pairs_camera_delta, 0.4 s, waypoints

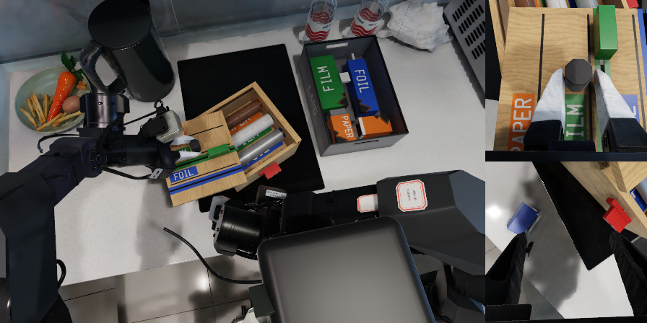R 40 90 616, -10 -15 98, 23 -97 -12, 62. L -102 -31 634, 74 -6 67, 33 90 -29, 20. Camera 743, 0 -29 -96

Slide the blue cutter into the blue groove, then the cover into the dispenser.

R: position x=+12 y=+22 z=+15 rotation rx=-4.3 ry=+9.8 rz=-14.9 grip=+1 | L: position x=+0 y=+0 z=+0 rotation rx=+0.0 ry=-0.1 rz=-0.1 grip=-20
